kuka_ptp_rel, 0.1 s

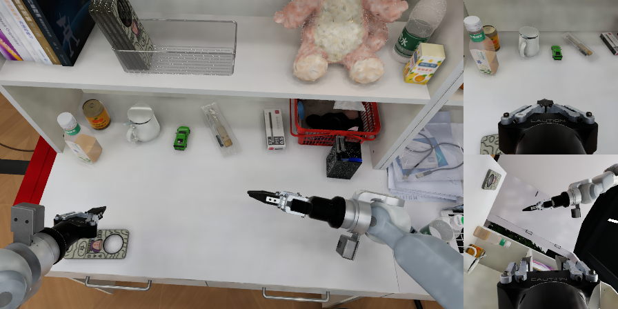R joints -19 35 -49 83 -75 22 60, 446 -41 250, 9 99 13, -47 -7 88, 43. L joints 44 9 23 -134 -104 10 -30, 409 297 183, 66 -13 -74, -10 -99 9, 0. Camera 170 -18 922, 48 4 -88, 8 -100 0

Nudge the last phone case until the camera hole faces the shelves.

R: GRIP(41.7)
L: PTP_REL {A1 0.30, A2 -0.52, A3 -0.01, A4 1.31, A5 -1.45, A6 2.45, A7 0.86}
